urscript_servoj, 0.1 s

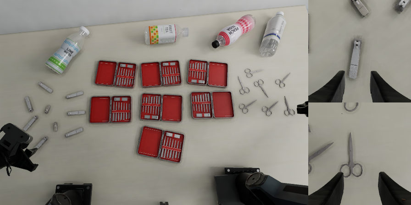R joints -53 102 -60 13 42 -62, 240 -564 80, 24 -8 -97, -1 -100 8, 44. L joints 50 83 -33 -13 37 93, 189 440 70, 21 0 -98, -62 -78 -13, 30. Camera 156 -4 702, 24 -1 -97, -9 -100 -1
servoj([-0.9263, 1.7754, -1.0386, 0.2215, 0.7387, -1.0789]) # right
rq_move(144) # right
servoj([0.8688, 1.4496, -0.5726, -0.2294, 0.6385, 1.6235]) # left
rq_move(179) # left

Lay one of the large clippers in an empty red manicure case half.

servoj([-0.9510, 1.8273, -1.0742, 0.2254, 0.7722, -1.1124]) # right
rq_move(145) # right
servoj([0.9070, 1.5168, -0.6044, -0.2665, 0.6802, 1.7260]) # left
rq_move(181) # left
